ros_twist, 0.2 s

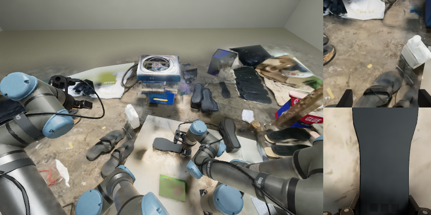R 299 -158 48, 5 17 -98, 95 -32 0, 64. L 377 369 422, 50 2 -87, -1 -100 -2, 87. Camera -54 -4 928, 64 -3 -77, -4 -100 0

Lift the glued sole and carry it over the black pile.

right_twist: {linear: {x: 0.085, y: -0.142, z: 0.078}, angular: {x: -0.09, y: 0.08, z: -0.77}}
right_gripper: {position: 0.024}
left_twist: {linear: {x: 0.000, y: 0.000, z: 0.000}, angular: {x: 0.00, y: 0.00, z: 0.00}}
left_gripper: {position: 0.087}
